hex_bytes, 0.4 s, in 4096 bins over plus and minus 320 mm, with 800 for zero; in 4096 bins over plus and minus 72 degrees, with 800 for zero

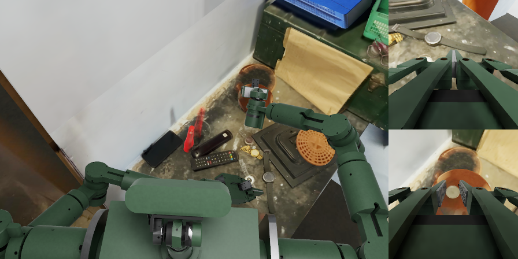R 252 1072 873, 12 75 65, 98 0 -17, 29. L 242 1125 428, 70 69 18, 25 0 -97, 0. Camera 1145, 0 85 53, 100 0 0

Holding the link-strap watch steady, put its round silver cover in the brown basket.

79F801873800800800B8D800800800800800800FFF
